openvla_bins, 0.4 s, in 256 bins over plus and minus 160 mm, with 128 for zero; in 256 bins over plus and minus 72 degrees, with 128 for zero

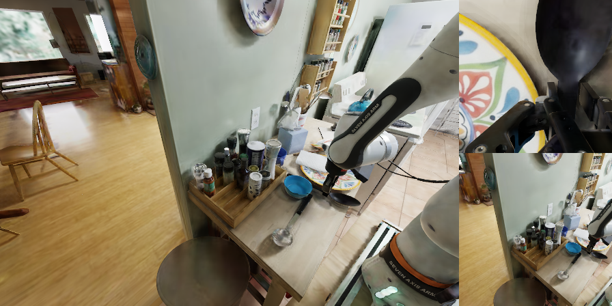R 415 164 730, 3 84 54, -70 41 -59, 29. Camera 568, 0 -82 -57

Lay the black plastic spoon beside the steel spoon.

128 128 128 128 128 128 86
